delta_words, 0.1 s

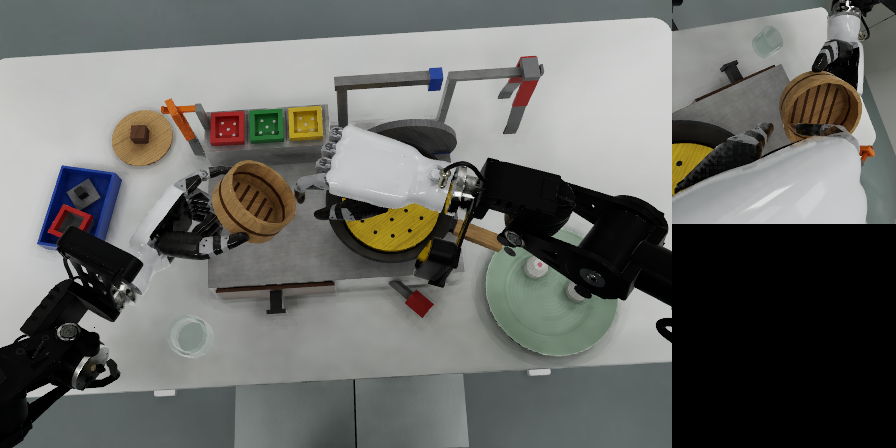R -53 686 237, -72 68 -16, -67 -62 41, 20, tips -1 127 192, 0 168 211, -15 120 159, -37 126 154, -58 132 150. L -138 693 248, 96 -14 23, -20 21 96, 86, tips 3 81 196, 4 193 207, 18 115 159, 40 119 155, 62 123 151. Camera 866, -3 95 30, 100 3 0

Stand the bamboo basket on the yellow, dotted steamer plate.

R left 11 down 9 near 3 tipnear 1 tipleft 1 open 6t500501500i500499500l500500500 L right 0 tipaway 0 close 17t500500500i500500500
